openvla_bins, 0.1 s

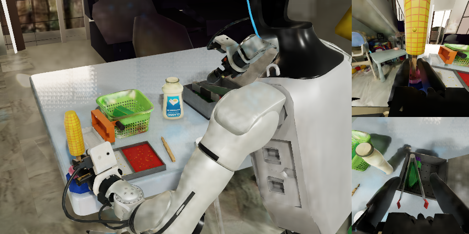R 121 -109 1149, -46 39 80, 74 -33 58, 69. L -207 95 871, -69 -40 61, 72 -33 61, 9. Camera 571, 0 -87 -48

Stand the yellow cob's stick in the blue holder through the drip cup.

126 133 134 128 128 128 228 128 128 128 128 128 128 98
